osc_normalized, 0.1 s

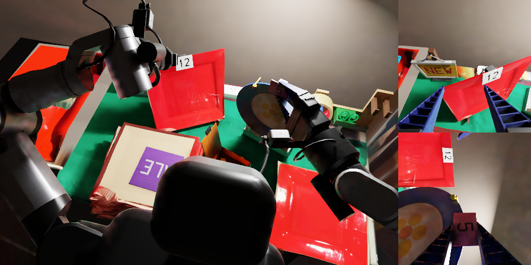R 452 -110 298, 74 67 -2, 4 -1 100, 39. L 504 221 283, 78 11 -61, 17 -98 4, 69. Camera -76 -40 843, 55 13 -83, 24 -97 0

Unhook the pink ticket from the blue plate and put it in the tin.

[-0.060, 0.082, -0.012, 0.026, 0.053, 0.000, 0.99, -0.021, 0.051, 0.006, 0.006, -0.037, -0.055, -0.35]
